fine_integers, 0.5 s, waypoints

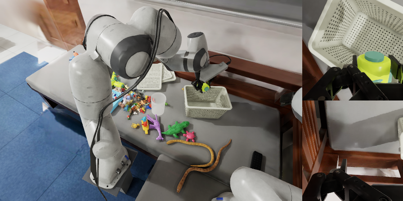R 347 -361 374, 46 -1 -89, -1 100 -1, 88. L 505 -35 190, 7 -36 -93, -75 60 -28, 53. Camera -200 5 859, 58 25 -77, 39 -92 0
34653,-36116,37415,-129,26621,-166,8760,50483,-3544,18970,12510,-27328,5466,5282

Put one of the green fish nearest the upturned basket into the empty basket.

34653,-36117,37418,-130,26621,-167,8760,52360,-9681,7048,13192,-27258,5672,1288
